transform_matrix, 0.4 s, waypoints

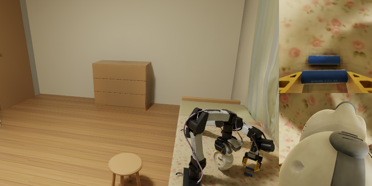R 184 -169 162, 2 4 -100, -71 -70 -4, 88. L 353 -159 43, -32 -67 -67, -92 39 4, 49. Camera -82 -1403 900, -23 93 -30, 97 24 0
right matrix: 0.701 -0.712 0.024 0.184 -0.713 -0.701 0.036 -0.169 -0.008 -0.043 -0.999 0.162; gripper: 0.088
left matrix: -0.232 -0.920 -0.315 0.353 -0.632 0.389 -0.671 -0.159 0.740 0.044 -0.672 0.043; gripper: 0.049

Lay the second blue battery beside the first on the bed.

right matrix: 0.702 -0.712 0.025 0.184 -0.712 -0.701 0.035 -0.169 -0.008 -0.042 -0.999 0.162; gripper: 0.077
left matrix: -0.235 -0.920 -0.312 0.352 -0.628 0.389 -0.674 -0.163 0.742 0.037 -0.669 0.031; gripper: 0.044
